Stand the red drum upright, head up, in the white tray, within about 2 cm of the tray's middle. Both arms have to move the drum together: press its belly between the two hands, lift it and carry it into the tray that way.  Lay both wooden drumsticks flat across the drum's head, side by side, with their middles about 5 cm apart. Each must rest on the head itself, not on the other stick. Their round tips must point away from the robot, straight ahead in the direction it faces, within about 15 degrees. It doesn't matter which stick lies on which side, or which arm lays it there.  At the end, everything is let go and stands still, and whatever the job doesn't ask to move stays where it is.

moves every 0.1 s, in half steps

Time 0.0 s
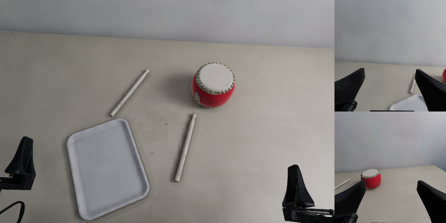C561 R572596277507507600599509492095 L420592294505496600600498495096

R499502510489500505500 L513502509487506493500
R498504520477498513500 L526506517474514485500
R497504528468498518500 L539506526466518480500
R496500533466500522500 L543502527463518474500
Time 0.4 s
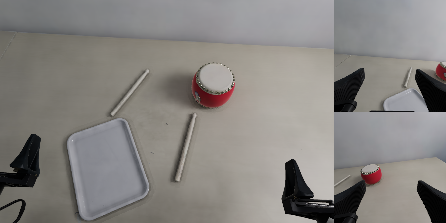C561 R572597281506520598599514491095 L424594296512509599599491489096

R496500535466502524500 L545500529461516472500
R496500537468502524500 L548502531461514472500
R496500541468504524495 L550502533459512472494
R495498543468504524495 L552502534459510474494
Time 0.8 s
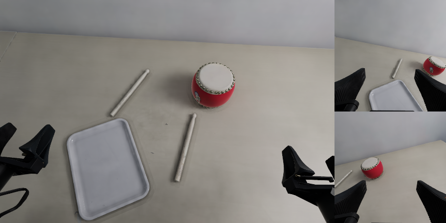C561 R571598287503539592596525486092 L431595301522528593596475485092

R495498545471506525495 L557500538459508472495
R495500547473506525500 L559500540459506472500
R495502549473508525500 L561500542459502472500
R494504551473508525500 L561502542459500472500
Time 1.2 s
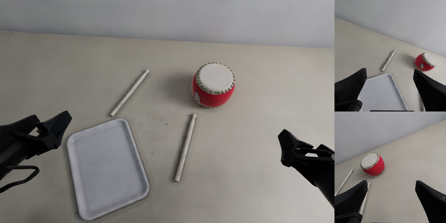C561 R570599294499554584591535478089 L440596308530546584591459490089

R496508551471512527495 L563506541459496472500
R494510551471512527495 L565510541459494474500
R494512551473512529495 L567512543459492472494
R494514551473512529500 L565514543459492474494
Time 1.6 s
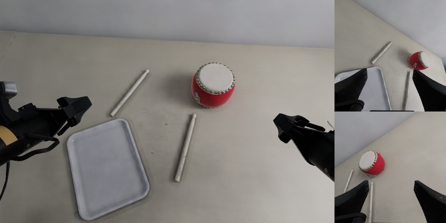C561 R569601302495566575583544466083 L450598315534559573584446504085

R494514551473514529500 L567516543459490476495
R496516553473516529500 L569518541457488475500
R496518553473518529500 L571520540457484475500
R496518553475518529500 L571518542457484475500
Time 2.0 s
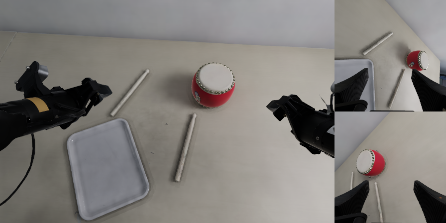C561 R568605311490576564572550452083 L460603322537571560576440524082

R496518553475518529494 L571520542459482474495
R496520553475518529494 L571522540459482474495
R496520555475518529494 L573524540459480474495
R494522553477518529500 L575524540459480474500
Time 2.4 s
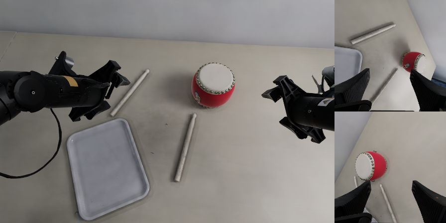C561 R567609320483582554558553438076 L470607330541578547564439546075

R494522553477520529500 L575524540459478474500
R494524553477520529500 L575526540461478476500
R494524555475520531495 L575526540461478476495
R494526555475520531495 L575528538461478476495
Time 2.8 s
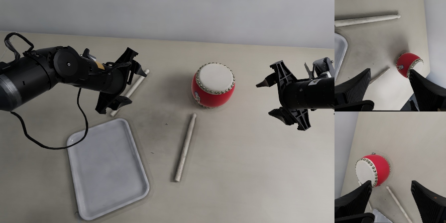C561 R566614329476586546542552426072 L481613337545582536550443566072

R494526555475520531495 L577528538459478476500
R494528555477520531500 L577530538459478476500
R494528555477520531500 L577532538459478474500
R494530555477518531500 L577532538459478474500
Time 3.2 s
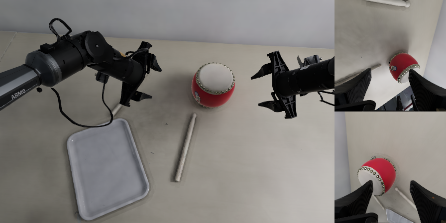C561 R565619339466586538525547415068 L492619345551582525533454582070

R496518535484512520500 L555520522472486483500
R496518535484512520500 L555520522472486483500
R494522541483514524500 L561522527470486481500
R496516535486512520500 L553516522476488483500
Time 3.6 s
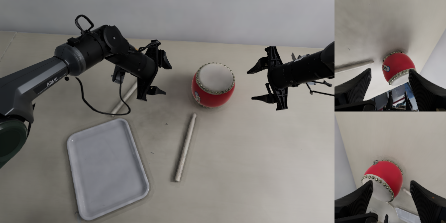C561 R564623346460585534513542410068 L500624350556581518522465591070

R496520533484512520500 L553522520474488483500
R496520533484510520500 L553520520474488483500
R496518535484510522500 L553518522474488483500
R498512522490508515500 L537512510481492488500
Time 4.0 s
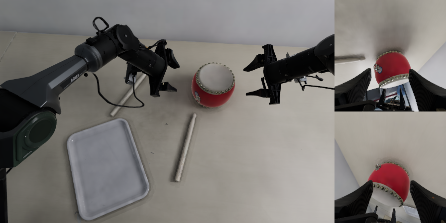C561 R563628352453583530504536407068 L507628355561578513512474596070

R500510516491506513500 L533508506485496490500
R500506516493506511500 L531506507487496489500
R500506518493504511500 L533504508489496487500
R500508514493504511500 L529504507489496489500
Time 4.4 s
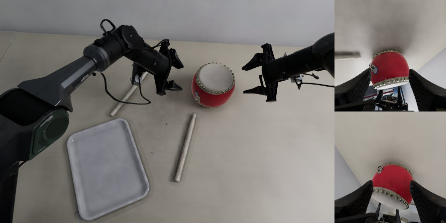C561 R563630355450582529499533406068 L511630358565576511508480598070

R499506512493504509500 L525504505489498491500
R499504510495504509500 L523502504491498491500
R501502510495502509500 L522500502491498493500
R501502510495502509500 L520500502491498493500
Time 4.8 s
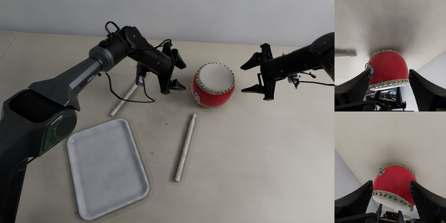C561 R562631357448580528496530405068 L514632359567574510505483598070

R501502508495502507500 L520498502491498493500
R500500504496502504500 L516496496493500495500
L511496495495502494500
L509494493
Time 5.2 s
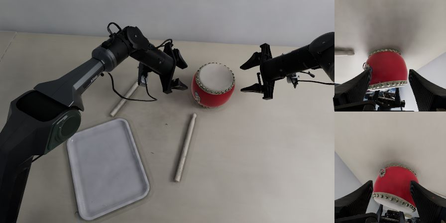C561 R562632357447580527494529404068 L515633360568573509503485599070

R502496500 L509492493
R502496500 L507492493
L508494495
L508494495
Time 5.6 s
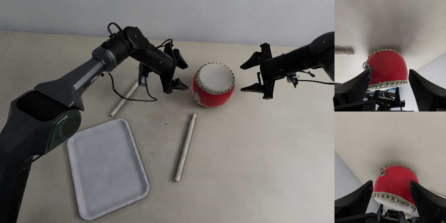C561 R562632358446580527494529404068 L515633360568573508503486599070

L507494493
L507492493
L507492493
L505492493
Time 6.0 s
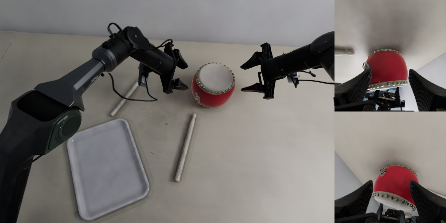C561 R563631357446580527494529404068 L515633360568573508503486599070

L505492493
L505492493
R490526499496500500500 L513518492
R482550500492500501500 L521542492
R474568499486500500500 L525564493
R472574499484500498500 L527576493
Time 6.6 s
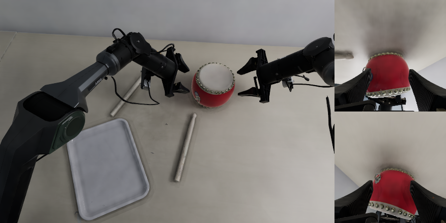C561 R560639357445580522494523403068 L517639359569572507504486599070

R476552501488500497500 L521556494
R482542504494500497500 L519544494
R489536505 L520536496
R492526505 L516526496
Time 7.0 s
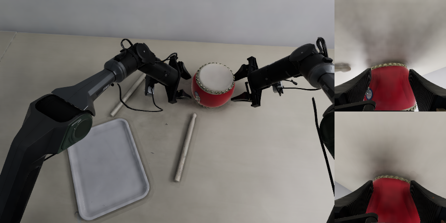C561 R558646356445581518494518402068 L519646359568573507504487599070

R492524505 L516524496
R490526503 L514518498
R488522499 L518512498
R484516498 L520502500
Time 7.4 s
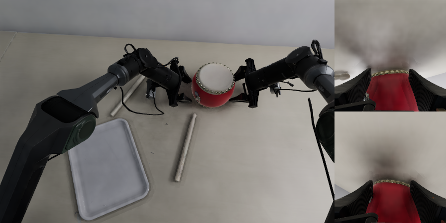C561 R557648357445582519493518402068 L520650358568573506505488599070

R484512498 L520496500
R486508498 L520492500
R488508497 L516494500
R490508497 L512498499
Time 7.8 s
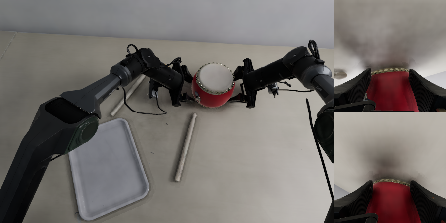C561 R555648357445582519494518402068 L522650358569572507504487599070

R492508497 L510498497
R492508497 L508500497
R492508497 L510500497
R492508497 L510498497
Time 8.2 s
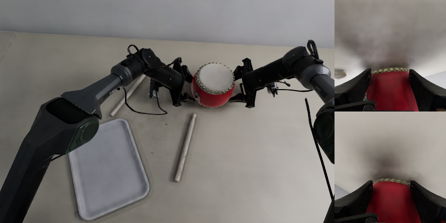C561 R555648358445582519494519402068 L523650358569572507504487599070

R492508497 L508498497
R492508497 L508498499
R494506497 L508498499
R496504496 L508500497
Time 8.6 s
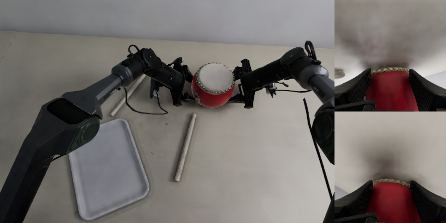C561 R554649357446582519494519402068 L523650359569572507504487599070

R498502498 L506500495
L508500495
R498500498 L508500495
L508500495
R496500498 L506500497
R496500498 L506498497
R496500498 L506498497
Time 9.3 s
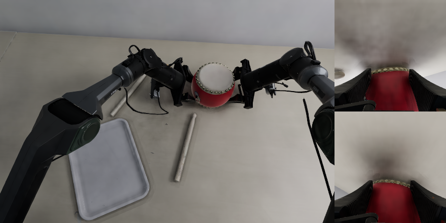C561 R554649357446582519494519402068 L524650359569572507504487599070

R496500498 L506498497
R496500498 L508498497
R496500498 L508498497
R494500499 L508500495
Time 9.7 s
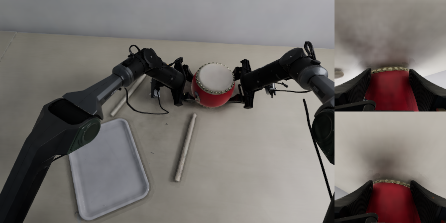C561 R554649357446582519494519402068 L524650359569572507504486599070

R494500499 L508500495
R494500499 L506500495
R494500499 L506500495
R494500499 L506500495
R492500499 L508500495
R494500499 L508500495
R496500498 L508500495
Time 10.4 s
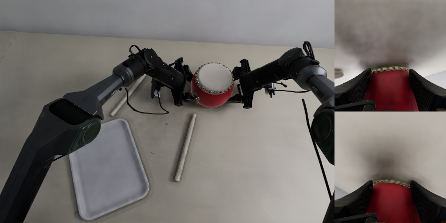C561 R553649358446582519494519402068 L524650359569572507504486599070

L508500495
R496500498 L508500495
R496500498 L508498495
R496500498 L509498495
L509498495
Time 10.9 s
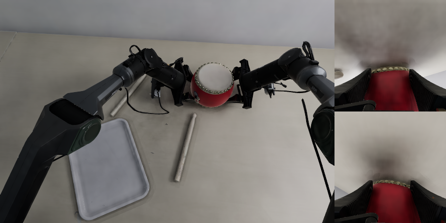C561 R553650358446582519494519402068 L524650359569572507504486599070

R496498498 L509498495
R496498498 L509498495
R496498498 L509498493
R496498498 L509498493
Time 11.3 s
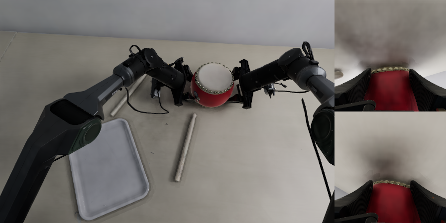C561 R553650358446582519494519402068 L524650359569572507504487599070

R496498498 L511498493
R496498498 L511498493
R494498499 L511498493
R494498499 L511498493
R494498499 L511498493
R494498499 L511498493
R494498499 L511498493
R494498499 L511498495
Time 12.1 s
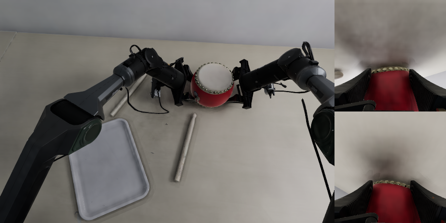C561 R553650358447582520494519402068 L524650359568573507504486599070

R494498499 L511498495
R492498499 L513498492
R492498499 L513498492
R492498499 L513498492
R492498499 L513498492
R492498499 L513498492
R492498499 L513498492
R492498499 L513498492
R494498499 L513498492
R494498499 L513498492
R494498499 L513498492
R494498499 L513498492
R494498499 L513498492
R494498499 L513498492
R494498499 L513498492
R494500499 L513498492
R496500498 L511498493
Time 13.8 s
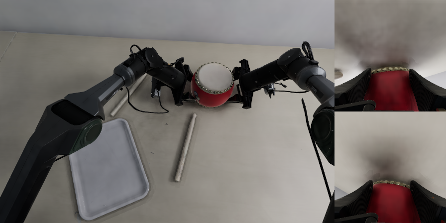C561 R553650358447583520494519402068 L524650359568573507504486599070

R496500498 L511498493
R496500498 L511498493
R496498498 L511496493
R496496498 L511494493
R496494498 L511492493
R494492499 L511490493
R494490499 L511488493
R496490498 L511486493
R496490498 L511484493
R496490498 L511484493
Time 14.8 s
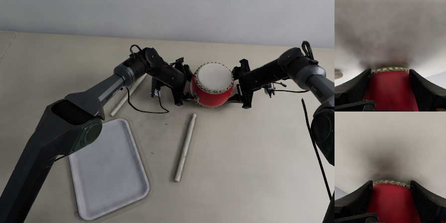C561 R553649358447583520494519402068 L524650359568573507504487599070

R494490499 L511482493
R496488496 L511482493
R496488496 L511480493
R496490496 L511478491
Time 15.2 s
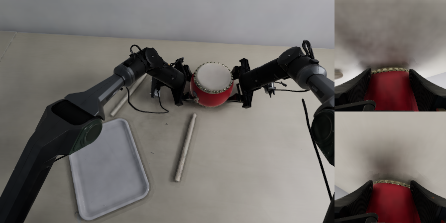C561 R553648358447583520493519402068 L524650359568573507504487599070

R496492496 L511478491
R496492496 L511476491
R496492496 L511476491
R496492496 L511474491
R496492496 L511474491
R496492496 L511472491
R496492498 L511472491
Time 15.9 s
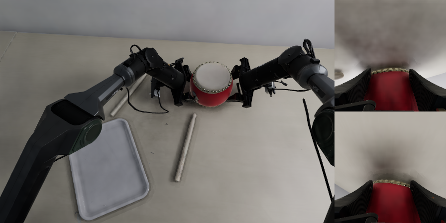C561 R553647357447583520493519402068 L524650359567574507504488599070

R498494498 L511470491
R498494498 L511466491
R498492498 L511464491
R496488498 L511460491
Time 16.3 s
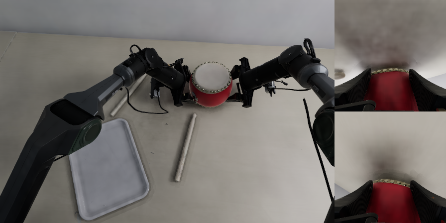C561 R552647357447583519494519402068 L523650358567574506504488599070

R496486498 L511456491
R496484498 L509450491504502496500
R496484498 L509446491504502496500
R496482498 L509444491503502494500
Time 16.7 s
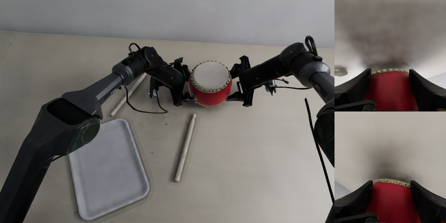C561 R552644356447583519494519402068 L523649358566575506504488599070

R496480496 L509442491503502494500
R496480496 L509440489503502494500
R496478496 L509438489503502494500
R494476497 L507438489503502494500
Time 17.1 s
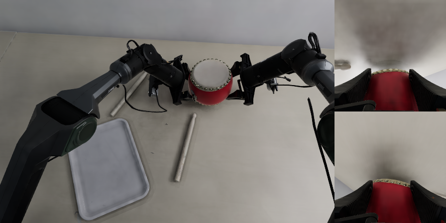C561 R551641356447583519494519402068 L522645357566575507504488599070

R491476495 L505438487503502494500
R491478495 L505438487501502494500
R491478495 L505440487501502494500
R494490499 L507452491503502494500
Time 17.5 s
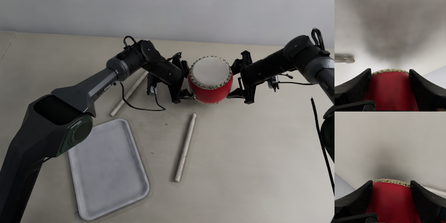C561 R550637355447583519494519402068 L521642356566575506504488599070

R496500500 L509466493503502494500
R498510502 L511474495503502494500
R498512504 L514478496503502494500
R501510506 L514474498503502494500
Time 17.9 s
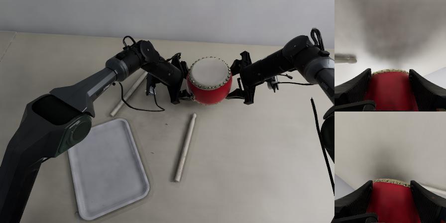C561 R549637354447583518494518402068 L521642355566575506504489599070

R501508506 L514472498505500493500
R501508506 L514470498505500493500
R501506508 L516470500505500491500
R503504510 L516464500505500491500
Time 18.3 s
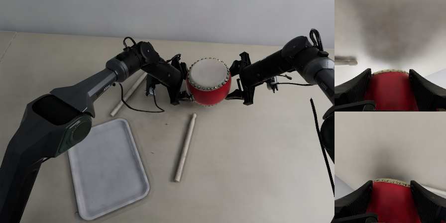C561 R549638354447583518494518402068 L520643355565575505505489599070

R503504510 L516464500505500491500
R503504510 L516464500505500491500
R503504510 L516464500505500491500
R503504510 L516464500505500491500
R503504510 L516464500505500491500
R503504508 L516464500503500492500
R503504508 L516464500503500494500
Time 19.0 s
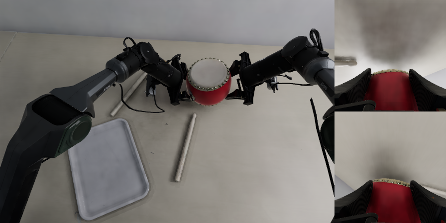C561 R549638354447583518494518402068 L520643355566575506504489599070

R503504508 L516464500503500494500
R485496496 L499454488503500494500
R468488483500500502500 L481444474503500494500
R448490469 L459450460503500494500
R436494463 L447456456505500491500
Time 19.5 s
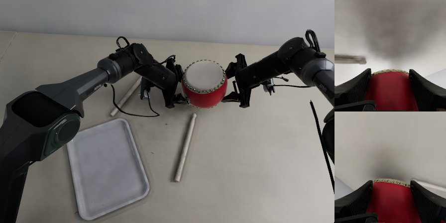C561 R544636349446583516495517401068 L515641350565576505503490599070

R451500475 L462462468507500491500
R451504475 L462468466507500491500
R444504470504500500500 L457468460505500493500
R455504477 L466468468505502493500
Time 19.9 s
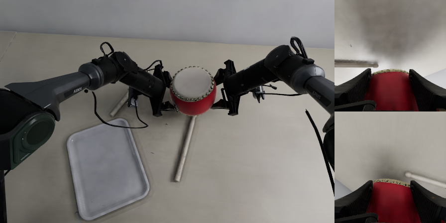C561 R535636343447583517497517402068 L506641344565575507502489599070

R449502473 L460468468505502493500
R444502468 L455470461503502492500
R455502473 L466470466503502492500
R448502469500500502500 L462472464503502492500
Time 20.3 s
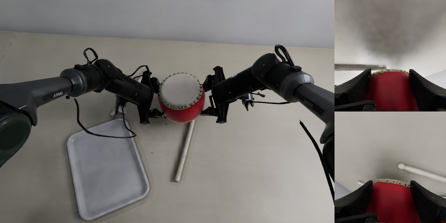C561 R527636338447583517497518402068 L497641338565575508501488599070

R444502466 L455472459503500492500
R453502473 L466472466503502492500
R448502469 L460474462503502494500
R444500466500500502500 L455474459503502494500
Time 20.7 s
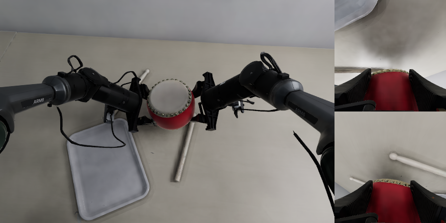C561 R518636332446583516499518402068 L489641332565576510499488599070

R453500473 L466474466501502492500
R448500469 L462476462501504492500
R442500464 L455476457501504492500
R453498471 L464476464501504492500
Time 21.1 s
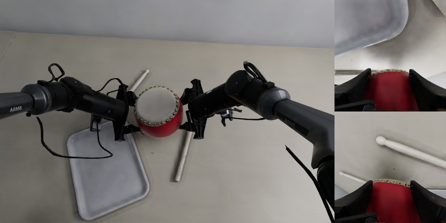C561 R509636326446583516499518402068 L480641326564576510499488599070

R448498468500500500500 L461476460501502490500
R442498464 L455476455501502490500
R453498471 L466476462501502490500
R448498469 L461478460501504490500
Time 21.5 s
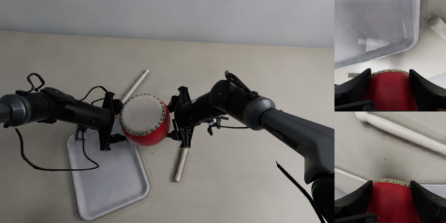C561 R501636320446583515501518402068 L472641320563577512498487599070

R444498466500500502500 L457476454501504488500
R453496473 L468476461499504488500
R450496469 L463476458499504488500
R444496466 L457476452499502488500
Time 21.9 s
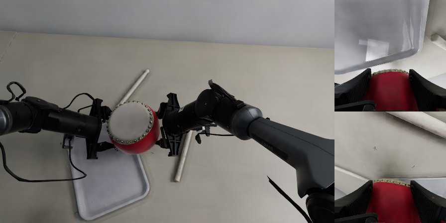C561 R493636314446583515501518402068 L463641314563577512497486599070

R453496473 L465476460499502488500
R448496469 L463478454497502488500
R442494466502500502500 L457478452499502488500
R451494473 L467478457496502486500
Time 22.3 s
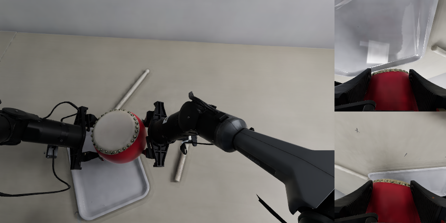C561 R485636309445582514500517401068 L456641309563577513497485599070

R449494471 L463480454496502486500
R444494470504498500500 L460480452496500486500
R451494475 L467480455496500486500
R454496483506494499500 L469484459494498487500
